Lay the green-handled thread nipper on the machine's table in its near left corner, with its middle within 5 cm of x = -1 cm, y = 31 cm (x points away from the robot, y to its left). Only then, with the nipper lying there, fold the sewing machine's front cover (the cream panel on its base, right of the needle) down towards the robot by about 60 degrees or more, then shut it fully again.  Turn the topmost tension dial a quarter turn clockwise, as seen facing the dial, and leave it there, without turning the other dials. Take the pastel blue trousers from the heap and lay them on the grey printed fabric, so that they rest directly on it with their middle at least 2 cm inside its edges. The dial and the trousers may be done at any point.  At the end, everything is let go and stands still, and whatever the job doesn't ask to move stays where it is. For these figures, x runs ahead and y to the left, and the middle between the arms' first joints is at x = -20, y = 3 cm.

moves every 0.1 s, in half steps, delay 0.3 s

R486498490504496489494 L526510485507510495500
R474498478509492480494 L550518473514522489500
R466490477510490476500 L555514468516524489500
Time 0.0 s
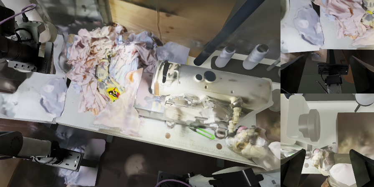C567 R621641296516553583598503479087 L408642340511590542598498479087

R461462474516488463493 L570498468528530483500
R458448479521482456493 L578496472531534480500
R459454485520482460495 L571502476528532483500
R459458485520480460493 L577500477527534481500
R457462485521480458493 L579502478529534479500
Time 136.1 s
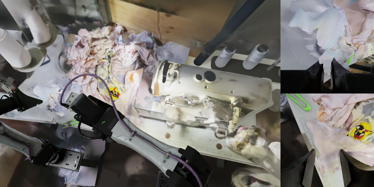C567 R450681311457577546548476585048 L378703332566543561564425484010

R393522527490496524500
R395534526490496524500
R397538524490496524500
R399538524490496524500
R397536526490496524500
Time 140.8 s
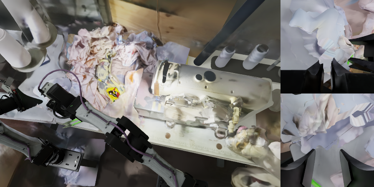C567 R403710329436568535549500587048 L378703332566543561564425484010

R491530497
R495534497
R499540496497502494500
R499546496497502494500
R501550496
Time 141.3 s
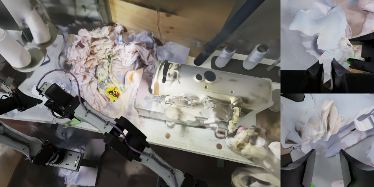C567 R400711330435567536549500587048 L378702333566543561564425484010

R501556496
R501556496
R501554496
R495554493
R490554491
R488556488497502492500
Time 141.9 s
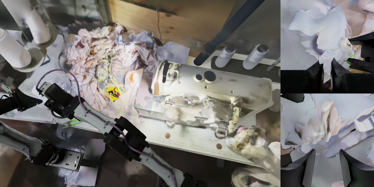C567 R400711330435567536549501587048 L378702333566543561564425484010

R493556485496502490500
R497548484496502489500
R497548482496502489500
R493548481496502489500 L503498495
R490550477496502490500 L503498495
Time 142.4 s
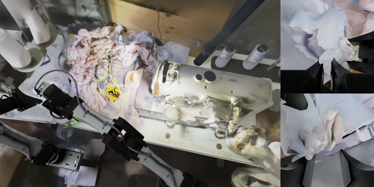C567 R397712330433565536548501587048 L378703333566543562565426483010

R490550477496502490500 L505498495
R494550477496502490500 L505498495
R494550477497502492500 L505498495
R494552479499502492500 L505498495
R494552479497502492500 L505498495
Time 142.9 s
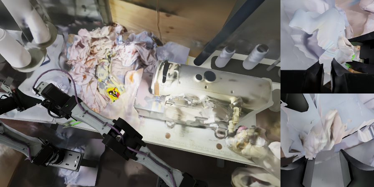C567 R396712331434566536549501587047 L377703333565543562565426483010

R494552479497500492500 L505498495
R494552479497500492500 L505498495
R494552479497500492500 L506498497
R494550479497500492500 L506498497
R494550479499500492500 L506498497
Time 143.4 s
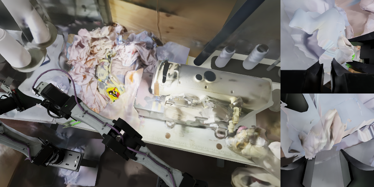C567 R396712330435566536549501587047 L377703333565544562565426483010

R494550479499500492500 L506498497
R494550479499500494500 L506498497
R494550479499500494500 L506498497
R500500500500500500500 L506498497
L506498497
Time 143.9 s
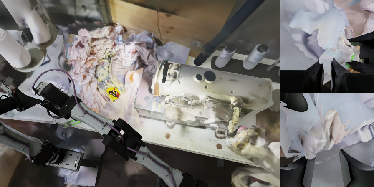C567 R396712330435567536549501587047 L377703333565544562565426483010

L506498497
hold
R494498501
R492496501
R494494503
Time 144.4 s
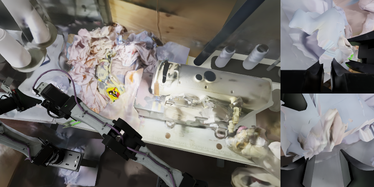C567 R397713330436568535549501587047 L378702332566543561564425484010

R494496503
R492494501
R494496503
R494494503
R494496503
R494496503
R494496503
R494494503
R494496503
R494496503
R494496503
R494496503
R494496503
R494496503
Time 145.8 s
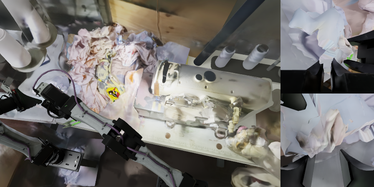C567 R397713330436568535549501587047 L378702332566544561564425484010

R494494503
R494496503
R494494503
R494496503
R494496501
R494496503 L500502500500500500513
R494496503 L500500500500500500513
R494496503 L500500500500500500510
